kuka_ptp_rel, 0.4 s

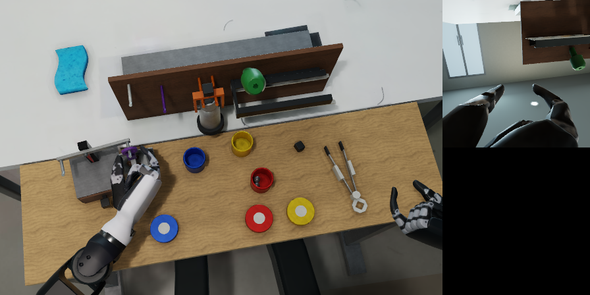R joints 11 -61 4 -16 -116 6 -51, 342 -303 152, 98 19 -8, -18 98 6, 35, tips 6 94 173, 8 147 187, -6 95 121, -25 98 124, -43 98 120. L joints -25 48 -45 -15 138 1 -3, 487 202 99, 94 32 -13, 31 -95 -4, 38, tips 4 110 164, 5 172 168, 14 112 108, 34 115 106, 51 120 104. Camera 182 60 1021, 31 -4 -95, -13 -99 0

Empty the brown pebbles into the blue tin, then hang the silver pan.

R: GRIP(40.2)
L: PTP_REL {A1 -0.99, A2 0.52, A3 -1.51, A4 0.04, A5 -0.78, A6 0.73, A7 -0.88}
L: GRIP(0.0)
L: SET_thumb({thumb_x 0.1, thumb_y 8.1, thumb_z -2.2})
L: SET_index({index_x 0.2, index_y -13.1, index_z -1.2})
